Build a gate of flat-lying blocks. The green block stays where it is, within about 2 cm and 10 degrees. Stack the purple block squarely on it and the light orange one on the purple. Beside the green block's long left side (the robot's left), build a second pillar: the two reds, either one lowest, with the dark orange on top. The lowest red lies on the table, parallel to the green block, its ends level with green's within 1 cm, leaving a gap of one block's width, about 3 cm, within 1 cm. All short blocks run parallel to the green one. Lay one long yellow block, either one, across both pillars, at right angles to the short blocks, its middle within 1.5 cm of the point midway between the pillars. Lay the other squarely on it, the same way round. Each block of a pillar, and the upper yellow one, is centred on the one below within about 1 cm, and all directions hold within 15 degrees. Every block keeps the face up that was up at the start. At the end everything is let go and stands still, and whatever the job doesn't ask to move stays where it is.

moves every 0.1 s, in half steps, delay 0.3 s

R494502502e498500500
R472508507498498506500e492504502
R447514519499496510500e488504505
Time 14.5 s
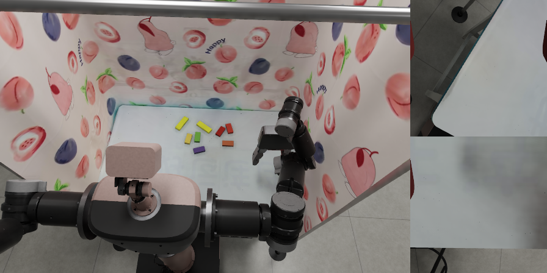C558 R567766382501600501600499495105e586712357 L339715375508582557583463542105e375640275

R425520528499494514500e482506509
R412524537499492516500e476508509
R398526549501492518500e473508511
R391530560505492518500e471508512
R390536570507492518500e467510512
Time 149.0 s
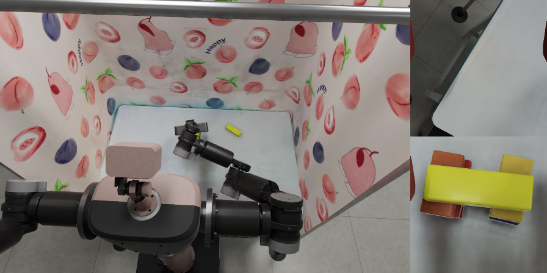C558 R476786438493584554599501513106e528728354 L339715375508582557583463542106e375640275

R498504500500504500500
R500506500
R500506498500504500500
R500504500
R500504500500502500500
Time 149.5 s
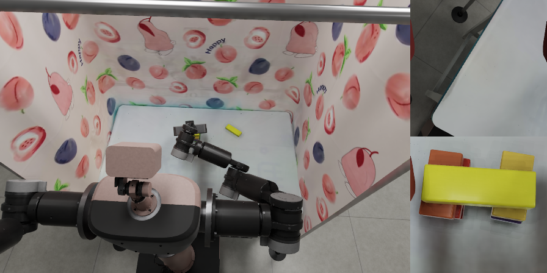C558 R476788438495584554600501509106e527728354 L339715375508582557583463542106e375640275

R500504500
R500504500
R500504500
Re492502494
R500504500
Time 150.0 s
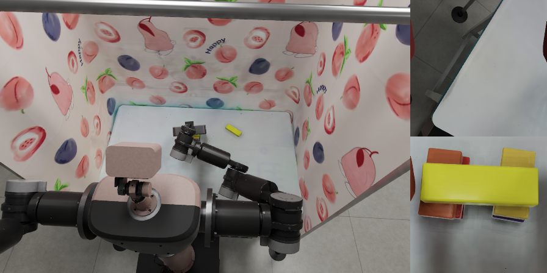C558 R475789438496584554600501507106e526728353 L339715375508582557583463542106e375640275

R498504498
hold
hold
hold
hold
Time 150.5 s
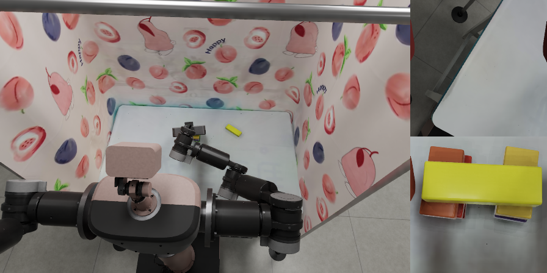C558 R475790438496584555600500507106e525729353 L339715375508582557583463542106e375640275

R500502500500502500476
R500500500500502500476
hold
R500500500500500500510
R500500500500500500507
R500500500500500500507
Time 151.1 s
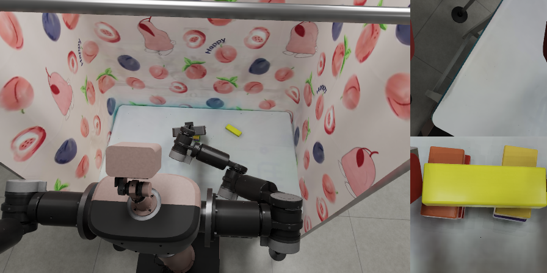C558 R475790438496584555600500506083e525729353 L339715375508582557583463542106e375640275

R500500500500500500507
R500500500500500500506
R500500500500500500508
R500500500500500500508
R500500500500500500507
R500500500500500500508
R500500500500500500507
R500500500500500500506
R500500500500500500508
R500500500500500500508
R500500500500500500507
R500500500500500500508
R500500500500500500507
R500500500500500500507
R500494500500500500508
R498490500500500500507
R498470500500500500507
R500452500500500500508
R498470502500500500508
R498490502500500500508
R498498500500500500509
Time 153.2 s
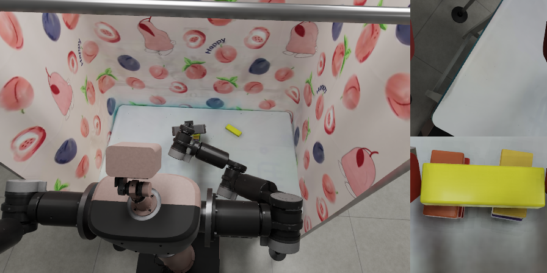C558 R476786438497584554600500506084e524727353 L339715375508582557583463542106e375640275

R500500500500500500509
R500500500500500500507
R500500500500500500506
R496504502500502500507e502494504
R494516508500508500508e505478514
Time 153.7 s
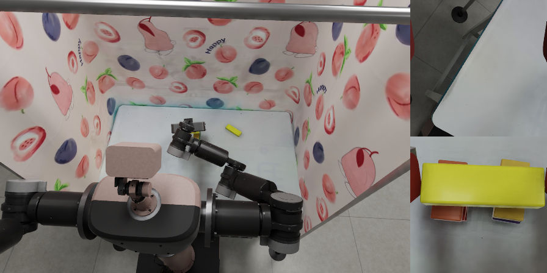C558 R475783438497584555600500506084e523724354 L339715375508582557583463542106e375640275

R505526516500514498507e509468520
R513520515500512498506e507474516
R510506507502506500507e506490508
R504502502500502500508
R502502502500500498507
R500498500500500500506
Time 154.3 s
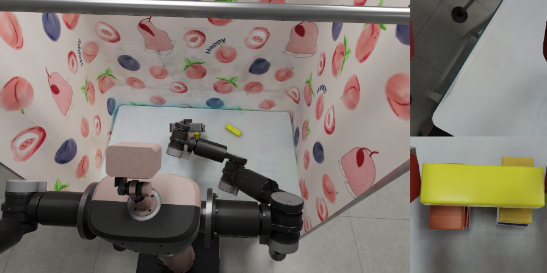C558 R475787440501584554600501498084e524720357 L339715375508582557583463542106e375640275

R500500500500500500507
R500500500500500500508
R500502500500500500507
R500504500500500500507
R500504500500500500507
R500504500500500500508e489518487
R500504500500500500508e487520485
R498506498500500500507
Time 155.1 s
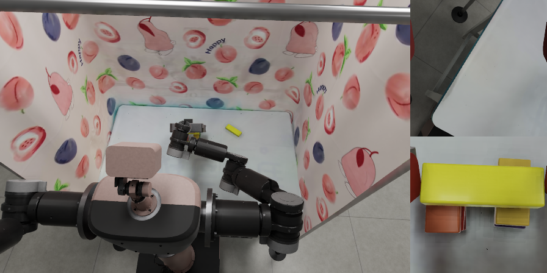C558 R476788440501584554600500497084e524719357 L339715375508582557583463542106e375640275

R498508496500500500507
R500504500500500500506
R500502500500500500506
R500500500500500500507
R500502498500500500507
